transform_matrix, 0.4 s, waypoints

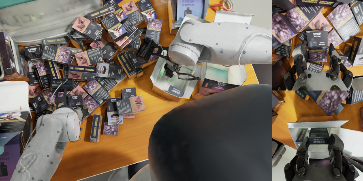R 396 -112 110, 5 6 -100, 76 -64 0, 56. L 354 244 45, 34 -6 -94, -17 -99 0, 60. Camera 165 76 1022, 20 -5 -98, -26 -97 0
right matrix: 0.642 0.765 0.051 0.396 0.763 -0.644 0.058 -0.112 0.077 0.002 -0.997 0.110; gripper: 0.056
left matrix: 0.924 -0.171 0.341 0.354 -0.159 -0.985 -0.061 0.244 0.347 0.002 -0.938 0.045; gripper: 0.060

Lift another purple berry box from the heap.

right matrix: 0.639 0.767 0.046 0.395 0.765 -0.641 0.055 -0.111 0.072 0.000 -0.997 0.092; gripper: 0.051
left matrix: 0.927 -0.170 0.336 0.353 -0.160 -0.985 -0.059 0.244 0.341 0.001 -0.940 0.045; gripper: 0.050
